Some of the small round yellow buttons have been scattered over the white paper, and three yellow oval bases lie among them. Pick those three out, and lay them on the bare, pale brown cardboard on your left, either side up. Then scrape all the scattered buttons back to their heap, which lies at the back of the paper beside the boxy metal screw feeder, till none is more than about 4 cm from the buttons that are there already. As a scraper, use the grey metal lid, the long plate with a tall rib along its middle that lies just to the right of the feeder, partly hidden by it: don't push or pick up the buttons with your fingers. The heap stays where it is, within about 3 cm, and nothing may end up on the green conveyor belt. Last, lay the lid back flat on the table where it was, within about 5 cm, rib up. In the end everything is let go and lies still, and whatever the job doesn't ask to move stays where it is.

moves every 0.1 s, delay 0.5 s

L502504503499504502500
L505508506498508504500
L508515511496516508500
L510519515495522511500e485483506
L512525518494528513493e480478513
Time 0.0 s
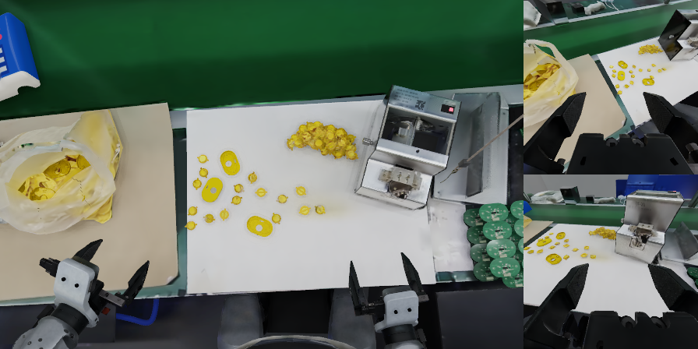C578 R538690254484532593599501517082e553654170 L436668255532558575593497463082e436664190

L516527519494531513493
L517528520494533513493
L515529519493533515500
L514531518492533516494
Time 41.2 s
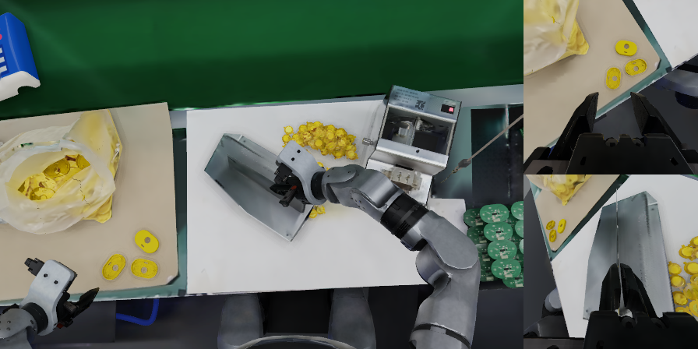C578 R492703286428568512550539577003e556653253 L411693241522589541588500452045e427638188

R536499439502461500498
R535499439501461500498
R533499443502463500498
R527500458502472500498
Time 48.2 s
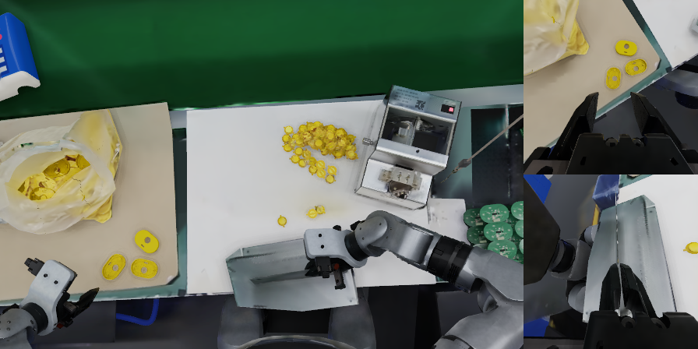C578 R508702246432563462486540591003e572649243 L411693241522589541588500452045e427638188

R497501530501510499498
R496502534503512498498
R497502533502514498498
R496500529501514498498
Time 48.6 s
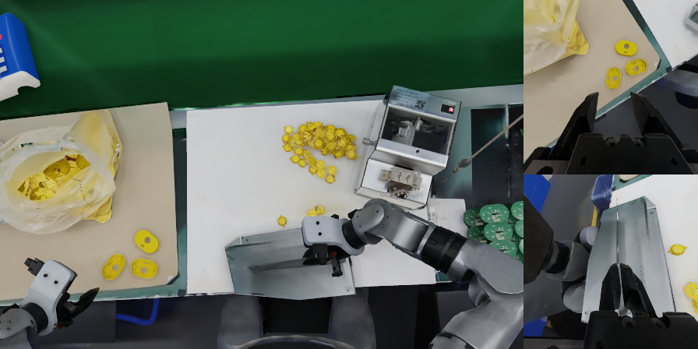C578 R507702251431562463487540591003e570650245 L411693241522589541588500452045e427638188

R496500529501515498498
R497501530502516498498
R498501529501516498498
R498501530502516498498
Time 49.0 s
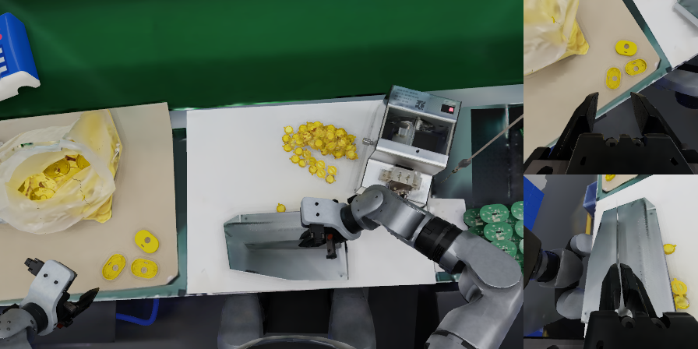C578 R505702260428562470496540592003e567651247 L411693241522589541588500452045e427638188

R499501529501514499498
R501501531501514498498
R506501531501511498498
R509501531502509497498
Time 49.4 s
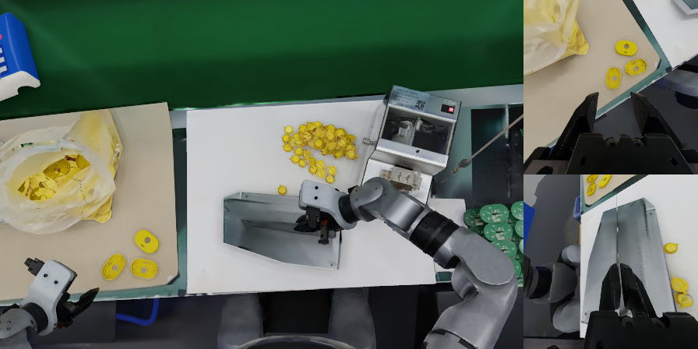C578 R503702267424563481511540591003e565652248 L411693241522589541588500452045e427638188

R511502528502506498498
R512502526502504497498
R511502521502503497498
R510502517502502497498
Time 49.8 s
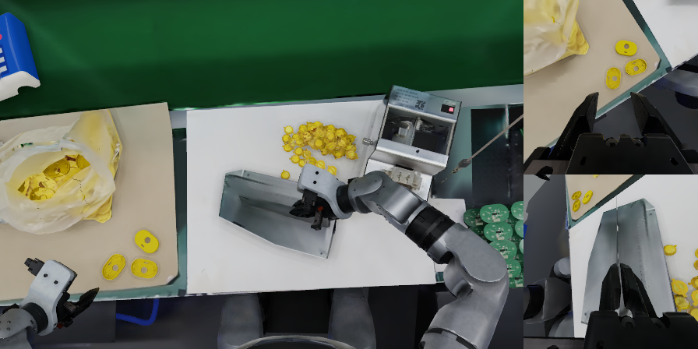C578 R501702275422562491523541588003e563653249 L411693241522589541588500452045e427638188

R505496505502501497498
R502490497502501497498
R493474493502505500498
R482460491501507506498
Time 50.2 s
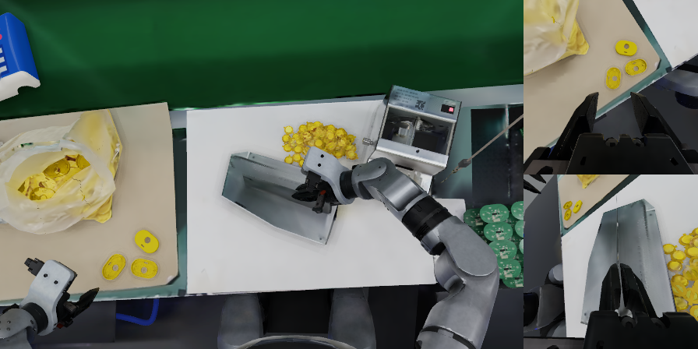C578 R502702283421561496528542587003e561653251 L411693241522589541588500452045e427638188

R473449494503514514498
R469446496504520520498
R477438494508523525498
R487430493512523526498
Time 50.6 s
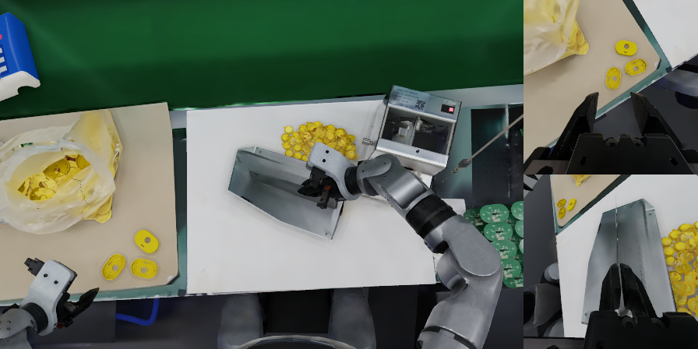C578 R505701284423564499531539586003e562651250 L411693241522589541588500452045e427638188

R507427490517522525498
R518427486520520524498
R532436484523518519498
R537440484526516517498
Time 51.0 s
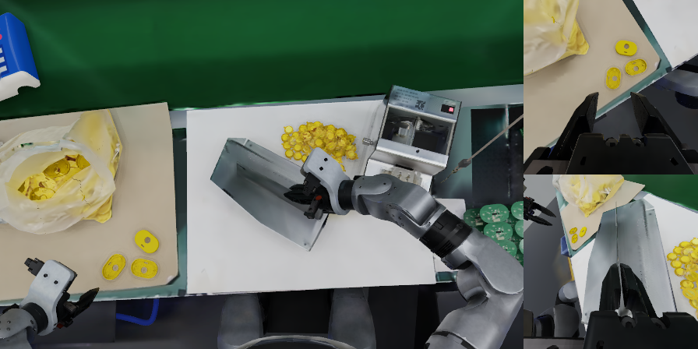C578 R497688280416552515541544580003e569651245 L411693241522589541588500452045e427638188

R545452487527516511498
R548457488528515508498
R552464493526516504498
R555469495525516502498
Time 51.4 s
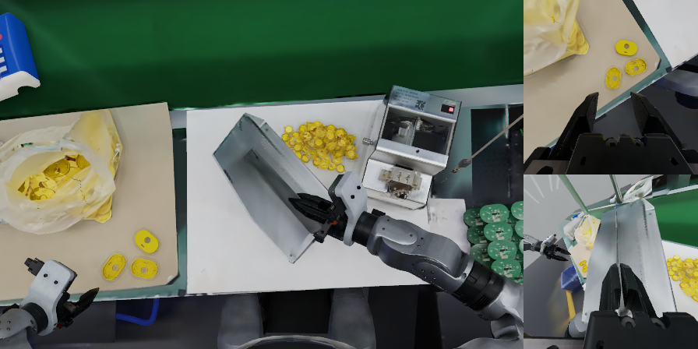C578 R502669275414526545552546572003e579650229 L411693241522589541588500452045e427638188

R552476501522515500498
R548482503518513498498
R535488504513509497498e499491500
R529494504508507497498e499493502
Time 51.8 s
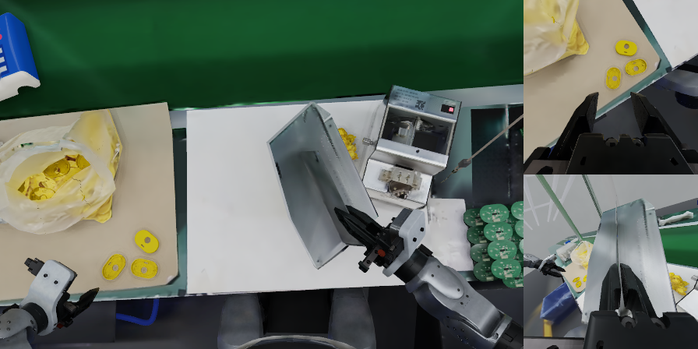C578 R520658271426506567564538567003e585639212 L411693241522589541588500452045e427638188

R516497502504504498498
R509500500501503499498
R501499499
hold
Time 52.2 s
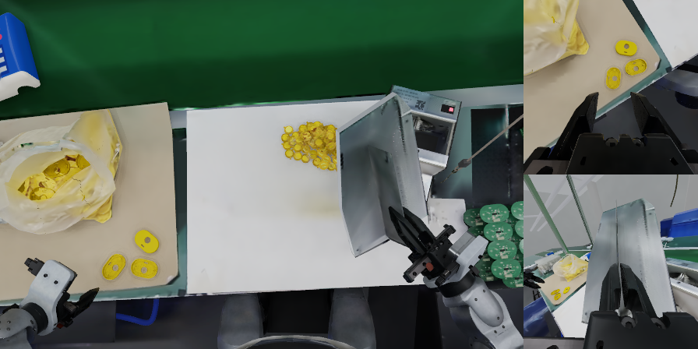C578 R538653271439491579576525561003e585631206 L411693241522589541588500452045e427638188

hold
hold
hold
hold
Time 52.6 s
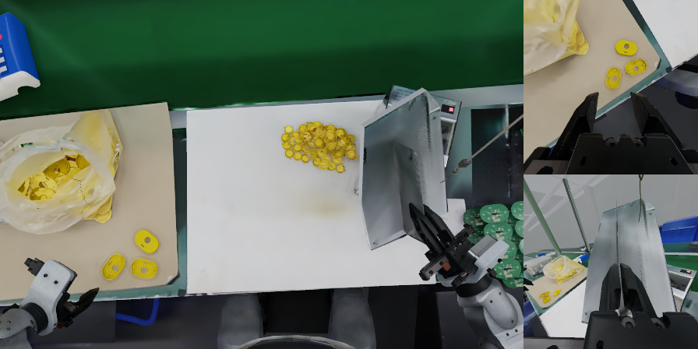C578 R544652272443489582579521558003e585629207 L411693241522589541588500452045e427638188

hold
hold
hold
R503510500499500496498
